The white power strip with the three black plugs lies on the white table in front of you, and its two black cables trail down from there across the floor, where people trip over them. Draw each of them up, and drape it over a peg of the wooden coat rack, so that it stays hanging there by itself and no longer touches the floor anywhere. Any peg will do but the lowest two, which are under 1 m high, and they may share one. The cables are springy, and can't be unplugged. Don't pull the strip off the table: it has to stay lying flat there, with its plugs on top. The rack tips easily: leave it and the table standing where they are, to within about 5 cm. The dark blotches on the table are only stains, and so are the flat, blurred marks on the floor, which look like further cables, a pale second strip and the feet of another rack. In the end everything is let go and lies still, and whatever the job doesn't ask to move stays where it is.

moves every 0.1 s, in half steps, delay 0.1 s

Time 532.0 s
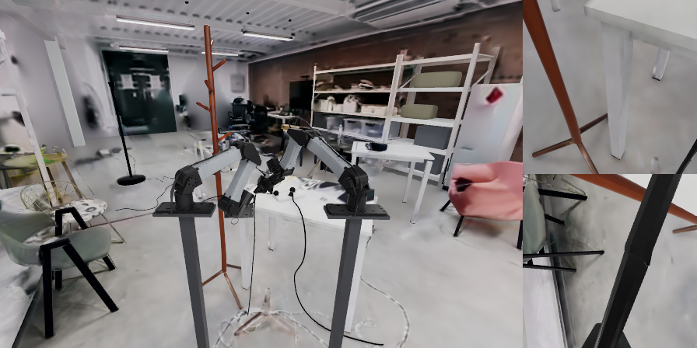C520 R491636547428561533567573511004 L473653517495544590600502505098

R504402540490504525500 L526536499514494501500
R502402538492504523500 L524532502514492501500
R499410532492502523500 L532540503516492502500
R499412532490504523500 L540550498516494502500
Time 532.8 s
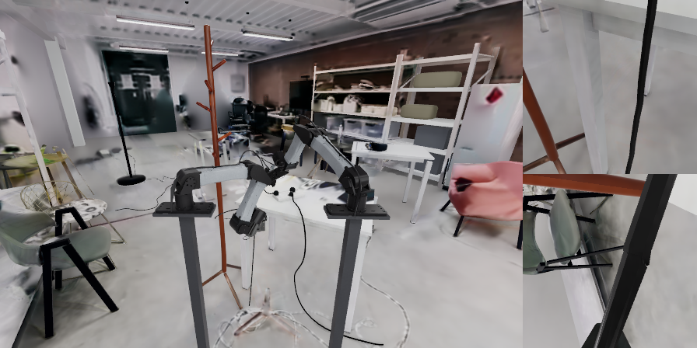C520 R494627554421554529557582499004 L486667516497533594600501503098

R498432522501502512500 L514520501509494505500
R498432522501502512500 L510518501507494505500
R498434522503502510500 L506514501507496505500
R500438518503500508500 L504512502506496503500
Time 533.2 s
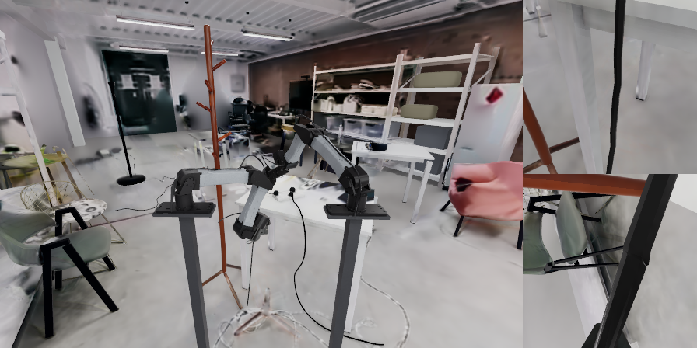C520 R494626555420553529555584497004 L489670515497531595600501503098

R498440516505500508500 L504512502507496505500
R498440516505500508500 L506510501507496505500
R498442516505502508500 L508510501507496505500
R498440518505502508500 L502508502505496506500
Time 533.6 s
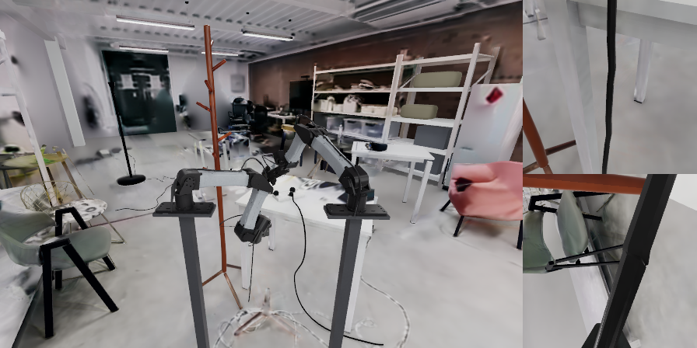C520 R494625555420553528554584497004 L490672515497529596600500503098

R498448516505502506500 L498506502503496506500
R499464510 L494502503503496506500
R498486502 L496502502503496506500
L496502502503496506500
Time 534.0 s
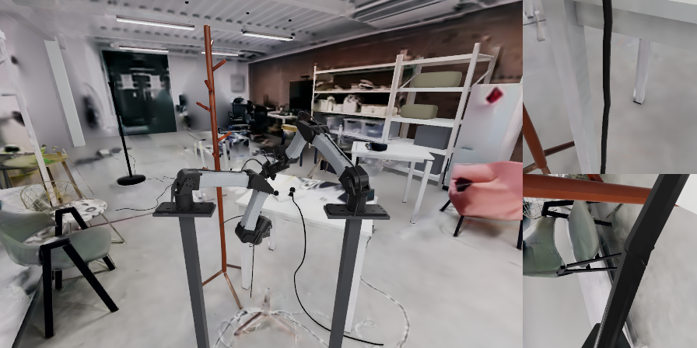C520 R494618558419550531552586498004 L491673515497528596600500503098

R500506496 L496502504503496506500
R500506496 L496500502502496504500
R500506498 L496500500
R500506498
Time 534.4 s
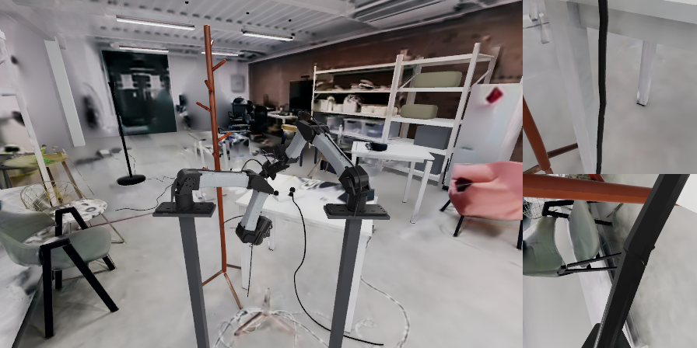C520 R494617558419550530552586498004 L491673515495527596600502505098

R500506498
R500506498
R500504498
R500504498
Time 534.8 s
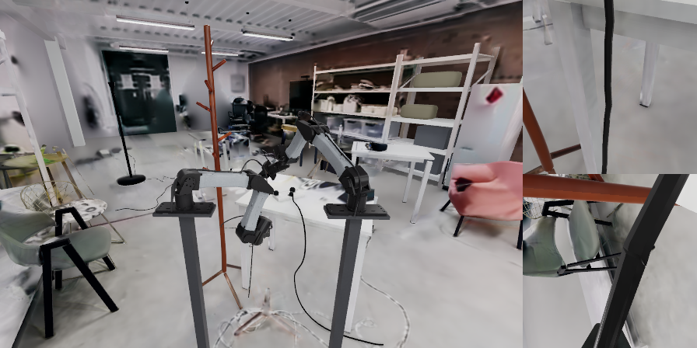C520 R494617558419550530552586498004 L490673515494527596600502505098

R500504498
R500504498
R500504498
R500504498
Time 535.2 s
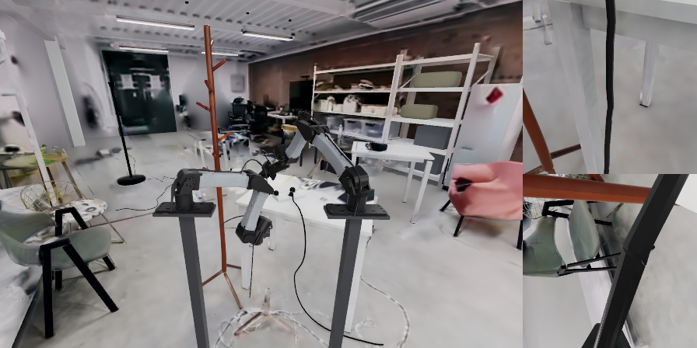C520 R494617558419550530552586498004 L490673515494527596600502505098

R500504498
R500504498
R500504498
R500504498
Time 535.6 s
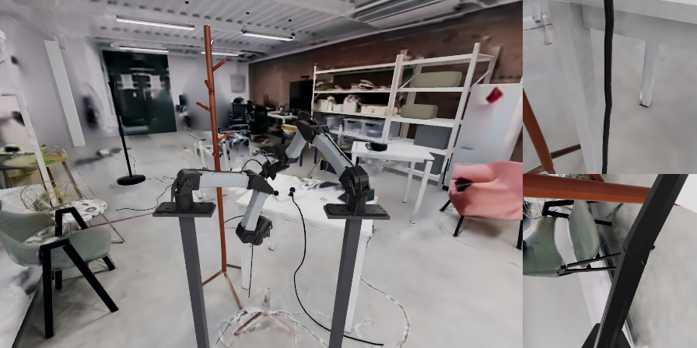C520 R494617558419550530552586498004 L490673515494527596600502505098

R500504498
hold
L499514528500500500495
R500504498 L497528555500500500495
R500504498 L494532563498502502495
L489530569498504502490
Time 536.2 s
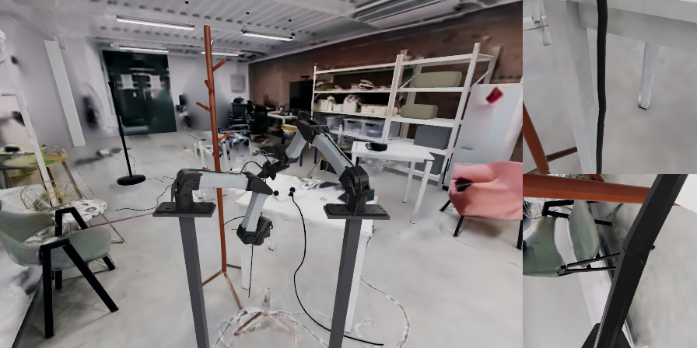C520 R494617558419550530552586498004 L491676520493526596600501506093

L498526564498506502490
R500504498 L504524560498506502490
L504516540496508502492
L503512534496506502490
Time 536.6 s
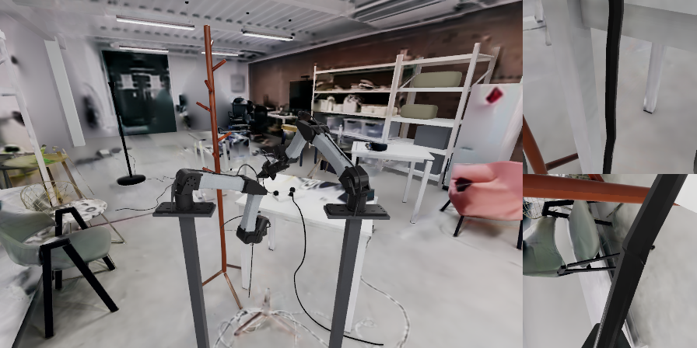C520 R494617558419550530552586498004 L489680529493526596600502507079

L501512532498506502490
L501510534498504500490
L499510530498504500490
L499508526498504500490
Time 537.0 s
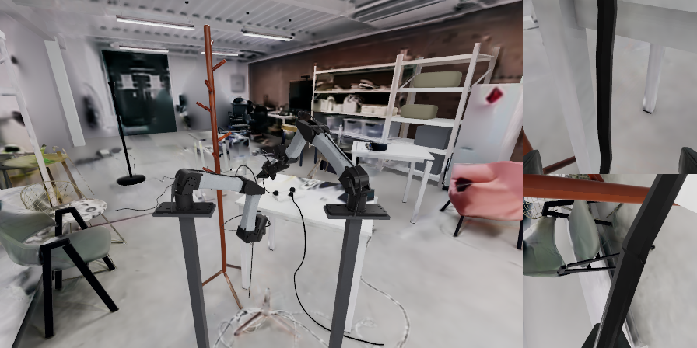C520 R494617558419550530552586498004 L490682534493527596600502506065

L500506520498504500490
L498506520498504500490
L498506522498504500494
L498506524
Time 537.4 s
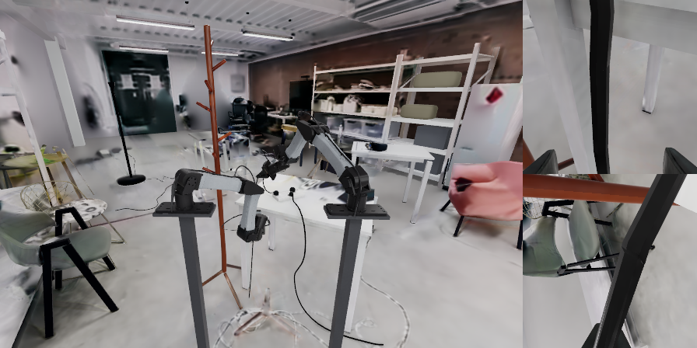C520 R494617558419550530552586498004 L490683536494527596600502506051

L498506518500502500490
L499504512500502500495
L499502506498502500490
L499502506498502500490
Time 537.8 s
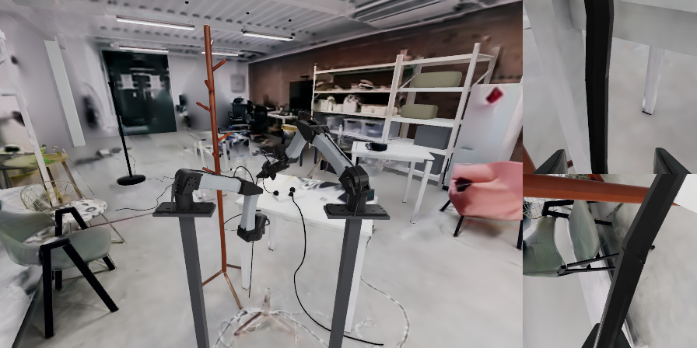C520 R494617558419550530552586498004 L490683538494527596600503506040

L499500506500502500490
L499500506500502498490
L499500506500502498490
L499498506500502498490
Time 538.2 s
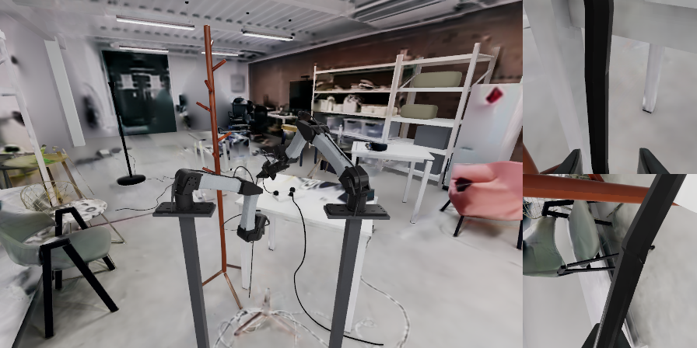C520 R494617558419550530552586498004 L489684538494528596600503505024

L500498504500502500490
L500498502500500500490
L500498500500500500492
L500498500500500500494
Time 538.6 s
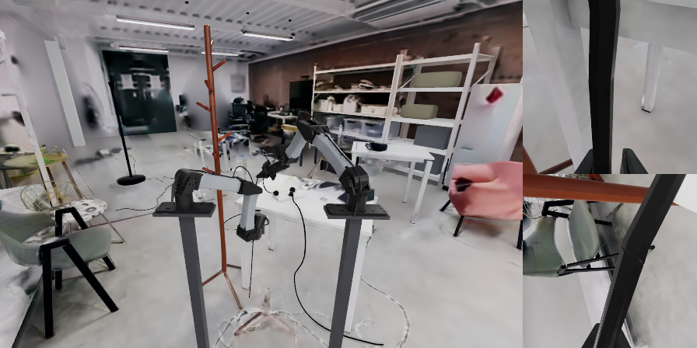C520 R494617558419550530552586498004 L489684539495528596600503504009

L500498500500500500495
L500498500500500500495
L500498500500500500495
hold
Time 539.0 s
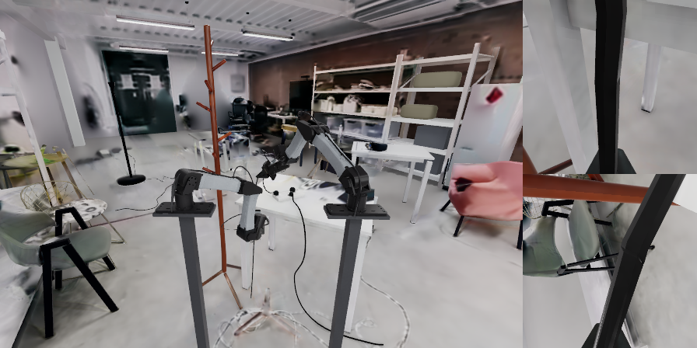C520 R494618558419550530552586498004 L489684539495528596600503504004

hold
L500498500500500500505
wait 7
R500500502500500500521
R500500502500500500521
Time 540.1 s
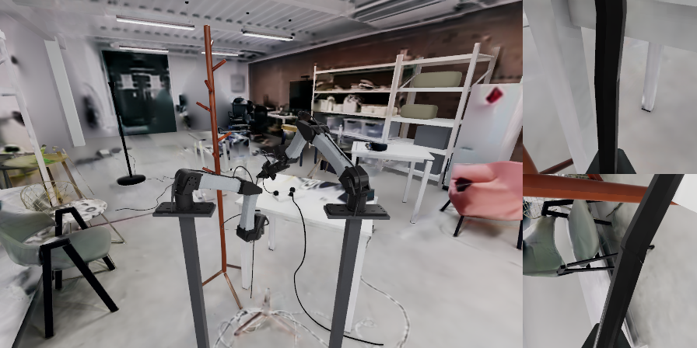C520 R494618557419550530552586498012 L489684539495528596600503504004

R500500500500500500512
hold
hold
hold
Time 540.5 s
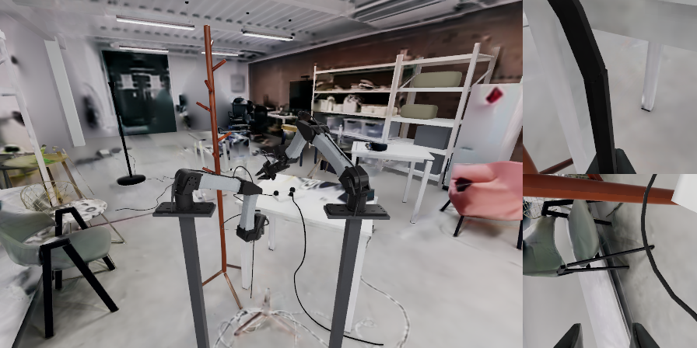C520 R494618557419550530552586498024 L489684539495528596600503504004

R510492497500500500525
R520484494500500500525
R531476487502500498528 L495470490499504506500
R539458490506502499517 L490444481493508513500
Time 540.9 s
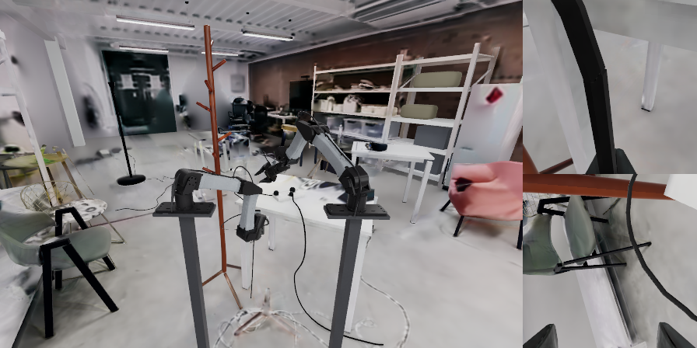C520 R496622554420553528554584495057 L488684537495529596600504504004

R542436498510502501508 L492420479492512517500
R531428509512502503500 L510424495497510508500
R532440501516506496506 L510422501497512510500
R539458488515508490506 L499424494494516517500
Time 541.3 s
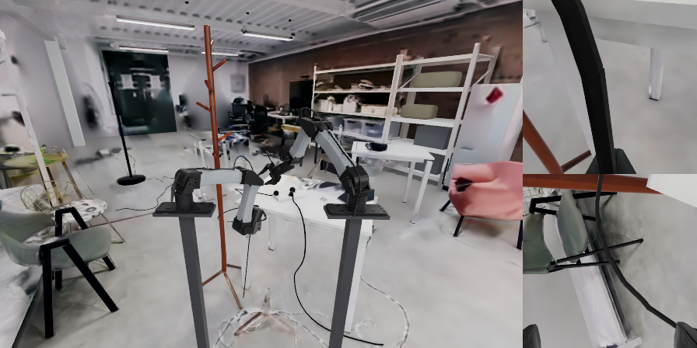C520 R501619552421554529555583495066 L486674534497533594599511499004

R544472482515512486500 L491420491492516521500
R543488484518516482500 L494412501494518523500
R541500484520518476500 L497408506496520522500
R537510484518520474500 L495410509496522522500
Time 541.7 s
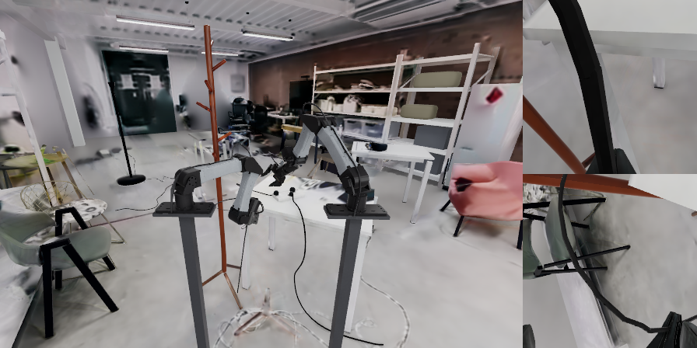C520 R508621545428559536562578495070 L482660532500539592597524490004

R534516483519522472505 L493412511496522524500
R526516479521520470505 L493412513495524527500
R526516477519520470500 L495416515497524528500
R528514481521522470500 L495416515497526528500
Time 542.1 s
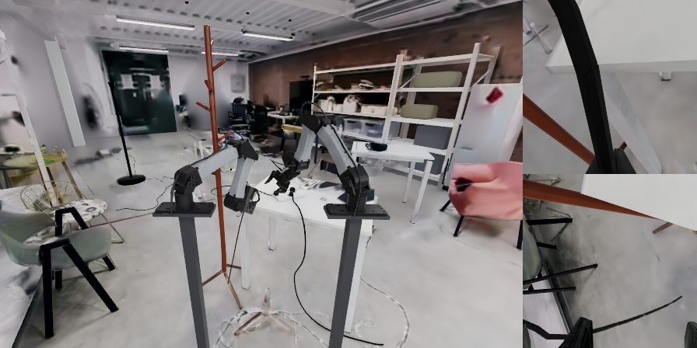C520 R513629539439566544572570494074 L479647533503542591592534481004

R532514483521522470500 L493416513495526529500
R532516483521522470500 L491420511495526529500
R534520481519524470506 L495412515497526526500
R536528478519524468506 L493414513497528528500
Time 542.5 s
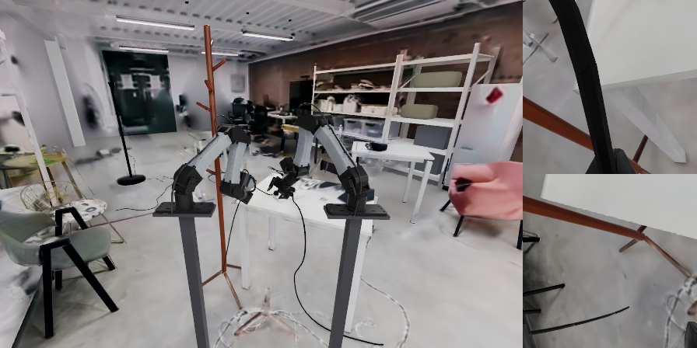C520 R517634533453570553581559493076 L476634534506547588583546470004

R538536474515524468500 L493414513497528526500
R543550470513526467500 L493412515499528526500
R549560463513528467500 L493412513499528526500
R549558463511528467500 L495414513499528526500
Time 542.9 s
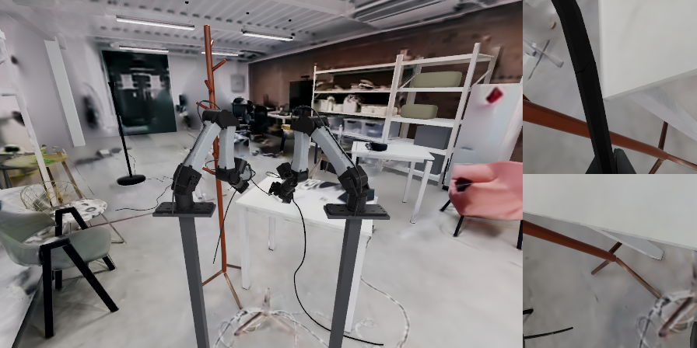C520 R520641528470571564588546490080 L471619536508553584570557457004

R550554461511528467505 L493412511499528526500
R551548465515528468505 L493410511499528526500
R549546467515528470500 L493412513498526524500
R553548463515530468500 L492410519500528524500
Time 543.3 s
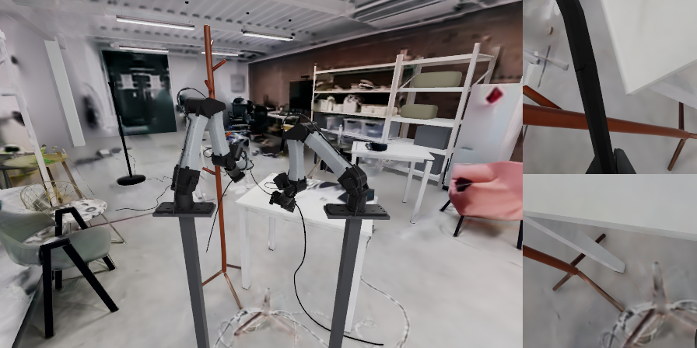C520 R525649521485571568593533485084 L468608537509559581557564448004

R553546463517530468500 L493402529502528524500
R545538469517530472500 L496398537506526522500
R542536474521530472506 L490398545508526519500
R538534476523530472506 L480402546506526520500
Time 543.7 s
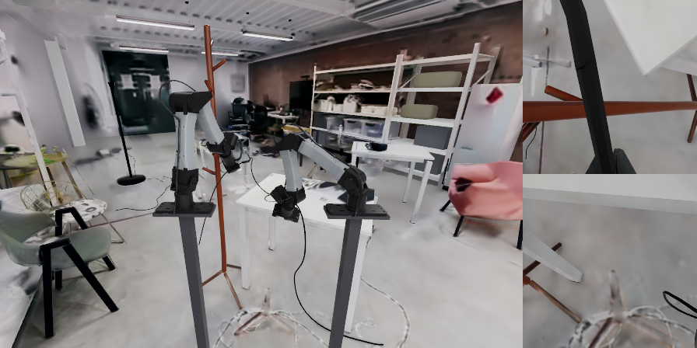C520 R531659513504570571596517478086 L463598538508564576541567438004

R536530476524528474500 L478414544506526518500
R539532472524530474500 L475414549506526518500
R538532474526530473500 L471418551506526518500
R532526477528528479500 L471426551505524514500
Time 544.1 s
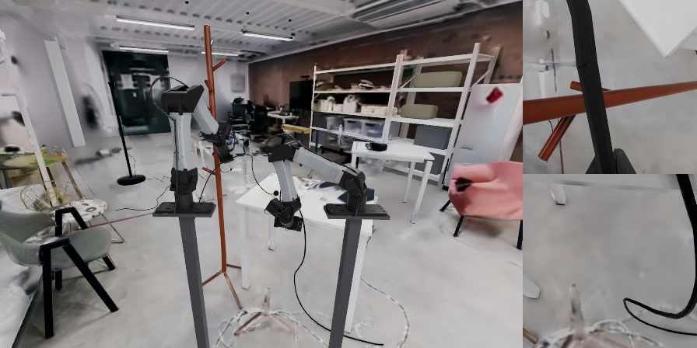C520 R537668506523564573595501469090 L455589542507568573527569433004

R532526475530528479505 L475430549507522511500
R530524475530526481505 L480438542507520509500
R524520480533524485500 L484444538507518507500
R513504493530518495500 L495456531506514503500
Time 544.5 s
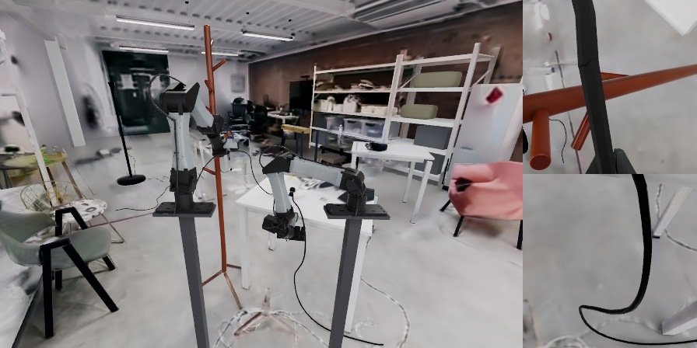C520 R543676500542555572590485460094 L448582548507570571517569430004

R506502497530516499500 L503462526506512501500
R504502496526512497500 L506468522504510502500
R503508492526510497500 L502472522504508500500
R505506491524508498500 L502472524506506499500
